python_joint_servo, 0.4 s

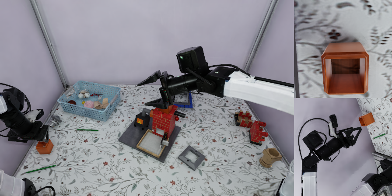R joints 46 101 91 -18 -35 93, 280 32 310, 10 92 -38, -37 -32 -87, 73. L joints 20 81 54 -55 3 18, 244 483 98, 17 1 -99, 3 -100 -1, 85. Camera -184 17 678, 77 1 -64, 1 -100 -1
right.servo_j([0.797, 1.760, 1.581, -0.310, -0.615, 1.623])
right.gripper.move(0.073)
left.servo_j([0.350, 1.410, 0.941, -0.956, 0.044, 0.319])
left.gripper.move(0.085)

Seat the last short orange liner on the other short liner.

right.servo_j([0.796, 1.767, 1.604, -0.298, -0.644, 1.628])
right.gripper.move(0.074)
left.gripper.move(0.086)
